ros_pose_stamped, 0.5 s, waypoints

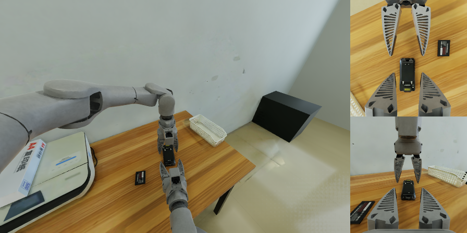R 461 46 73, 94 15 -30, 15 -99 1, 87. L 541 62 73, -1 0 -100, -15 99 0, 86. Base. Camera 54 27 666, 81 -1 -58, -1 -100 0
right_pose: {position: {x: 0.4606, y: 0.0457, z: 0.0726}, orientation: {x: -0.804, y: -0.064, z: -0.590, w: 0.043}}
right_gripper: {position: 0.0873}
left_pose: {position: {x: 0.5407, y: 0.0617, z: 0.0730}, orientation: {x: 0.076, y: -0.997, z: -0.002, w: 0.003}}
left_gripper: {position: 0.0864}
base: {forward: 0.0000, left: 0.0000, turn_left: 0.000}

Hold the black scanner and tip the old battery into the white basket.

right_pose: {position: {x: 0.4676, y: 0.0457, z: 0.0235}, orientation: {x: -0.802, y: -0.061, z: -0.593, w: 0.039}}
right_gripper: {position: 0.0865}
left_pose: {position: {x: 0.5456, y: 0.0568, z: 0.0564}, orientation: {x: 0.072, y: -0.997, z: 0.003, w: -0.002}}
left_gripper: {position: 0.0842}
